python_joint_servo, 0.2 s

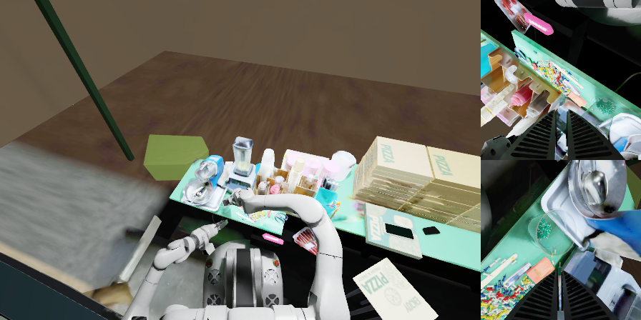R joints 28 -12 -121 -96 46 -47 22, 644 57 160, 53 14 -84, 77 34 54, 4. L joints 102 44 -14 -137 68 -47 -37, 483 115 160, 66 -54 -52, 16 78 -61, 15. Camera -47 35 1247, 68 -1 -73, -1 -100 1
right.servo_j([0.497, -0.210, -2.111, -1.668, 0.809, -0.817, 0.389])
right.gripper.move(0.004)
left.servo_j([1.778, 0.769, -0.250, -2.384, 1.180, -0.816, -0.644])
left.gripper.move(0.015)

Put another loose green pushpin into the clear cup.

right.servo_j([0.393, -0.107, -2.086, -1.495, 0.736, -0.801, 0.437])
right.gripper.move(0.000)
